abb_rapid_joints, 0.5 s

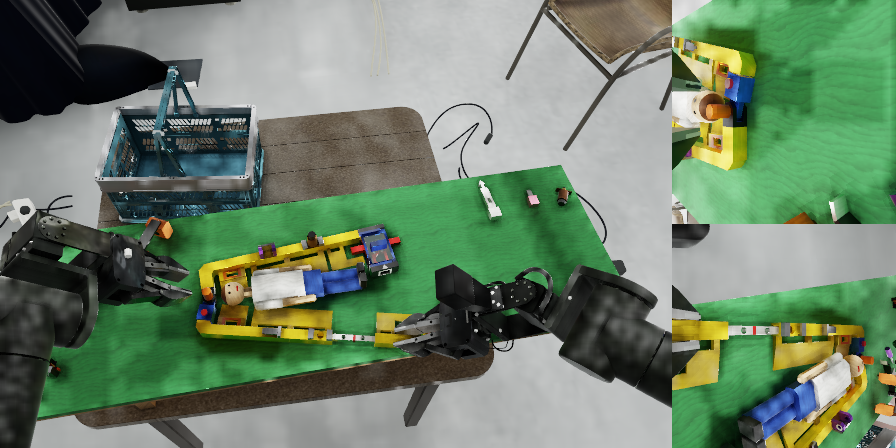R joints -26 -53 54 -102 -30 21 38, 416 -119 168, 17 75 -64, 97 -23 0, 16. L joints -34 29 -22 -73 166 -16 88, 535 213 226, 5 -64 -77, 100 8 0, 27. Camera 143 37 937, 54 -9 -84, -17 -99 0
T_ROB_R: MoveAbsJ [-26.2,-52.9,53.6,-102.0,-30.1,21.2,37.7], vmax, fine, tool0;
T_ROB_R: g_MoveTo 16.1;
T_ROB_L: MoveAbsJ [-34.5,29.1,-22.3,-72.7,166.2,-16.0,87.8], vmax, fine, tool0;
T_ROB_L: g_MoveTo 27.4;

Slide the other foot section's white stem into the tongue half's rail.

T_ROB_R: MoveAbsJ [-26.7,-51.5,54.0,-101.9,-29.8,22.4,37.2], vmax, fine, tool0;
T_ROB_R: g_MoveTo 0.0;
T_ROB_L: g_MoveTo 28.2;
